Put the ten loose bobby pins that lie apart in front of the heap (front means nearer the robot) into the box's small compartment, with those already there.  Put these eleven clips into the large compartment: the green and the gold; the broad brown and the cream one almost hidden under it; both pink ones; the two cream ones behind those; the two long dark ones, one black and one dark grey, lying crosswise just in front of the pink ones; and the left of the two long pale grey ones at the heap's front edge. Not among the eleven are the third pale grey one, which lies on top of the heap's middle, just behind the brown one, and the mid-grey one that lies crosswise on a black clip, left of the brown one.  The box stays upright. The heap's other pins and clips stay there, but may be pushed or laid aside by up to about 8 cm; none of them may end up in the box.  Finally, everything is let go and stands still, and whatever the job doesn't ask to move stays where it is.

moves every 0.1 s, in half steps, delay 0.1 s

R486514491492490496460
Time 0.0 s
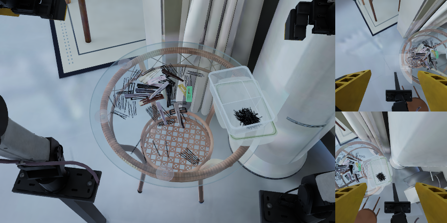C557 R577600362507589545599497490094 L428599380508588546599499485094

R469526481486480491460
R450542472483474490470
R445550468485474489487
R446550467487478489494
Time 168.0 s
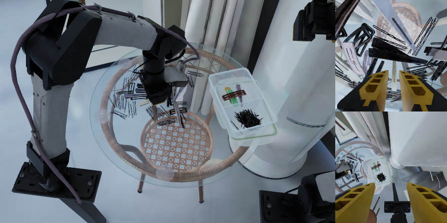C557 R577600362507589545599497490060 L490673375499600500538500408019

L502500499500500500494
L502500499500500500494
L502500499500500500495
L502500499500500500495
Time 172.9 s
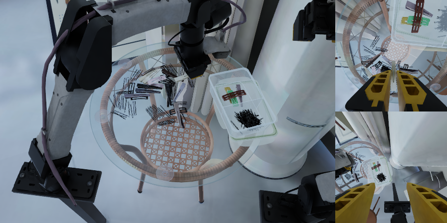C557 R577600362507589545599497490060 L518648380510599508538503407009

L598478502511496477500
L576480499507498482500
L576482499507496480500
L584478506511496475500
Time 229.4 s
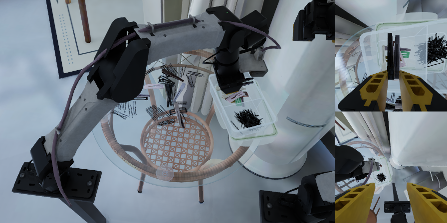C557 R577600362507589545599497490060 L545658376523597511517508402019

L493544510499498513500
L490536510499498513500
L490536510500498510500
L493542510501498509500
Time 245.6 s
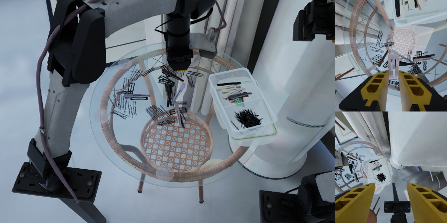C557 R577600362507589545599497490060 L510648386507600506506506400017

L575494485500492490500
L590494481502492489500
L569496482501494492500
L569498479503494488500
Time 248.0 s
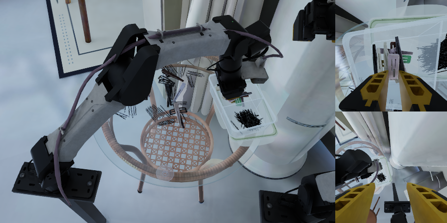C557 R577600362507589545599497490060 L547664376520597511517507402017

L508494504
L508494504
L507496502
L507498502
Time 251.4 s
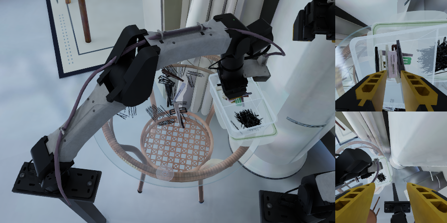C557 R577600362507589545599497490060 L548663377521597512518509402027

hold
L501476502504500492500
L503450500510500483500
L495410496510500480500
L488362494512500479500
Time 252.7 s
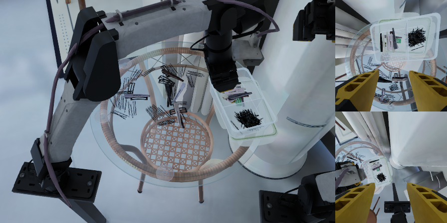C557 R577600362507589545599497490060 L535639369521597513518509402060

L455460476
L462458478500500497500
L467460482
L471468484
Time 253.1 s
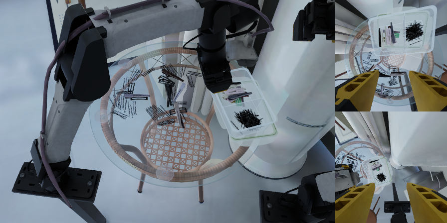C557 R577600362507589545599497490060 L530637367520597512518509402060

L471472484
L471472484
L471470484
L474468484
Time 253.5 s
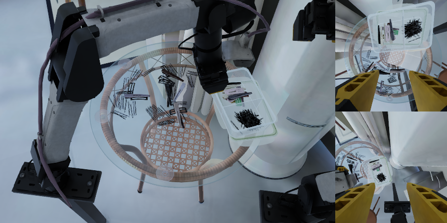C557 R577600362507589545599497490060 L527636365519597512518508402060

L479472488
L483474490
L487478492
L487478492
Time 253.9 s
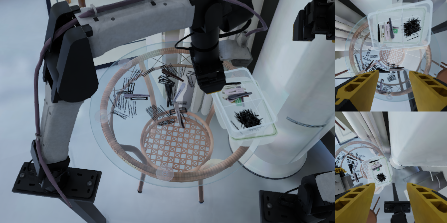C557 R577600362507589545599497490060 L526635364519597512518508402060

L487478492
L487478492
L487478492
L487478492
L491480494
L495488496
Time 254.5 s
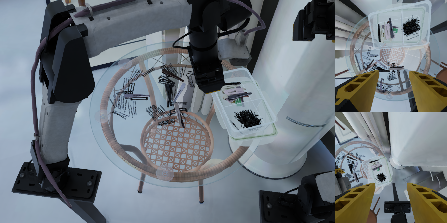C557 R577600362507589545599497490060 L525633364521597512518509402060

hold
L499506498
L499506498
L500504500
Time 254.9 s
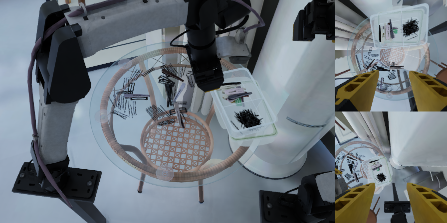C557 R577600362507589545599497490060 L524631363521597513518509402060

hold
hold
hold
hold
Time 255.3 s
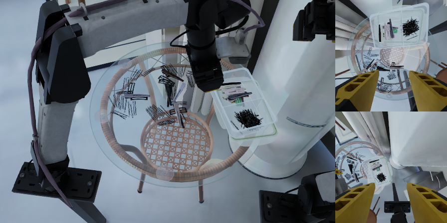C557 R577600362507589545599497490060 L524631363521597513518509402060

hold
hold
hold
hold
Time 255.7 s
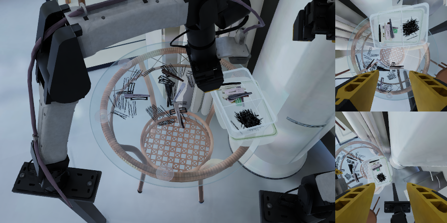C557 R577600362507589545599497490060 L524631363521597513518509402060

hold
hold
hold
hold
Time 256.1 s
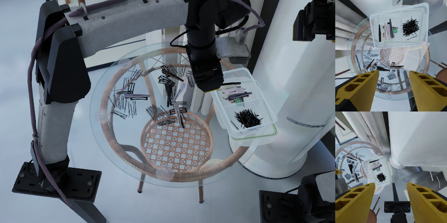C557 R577600362507589545599497490060 L524631363521597513518509402060

done
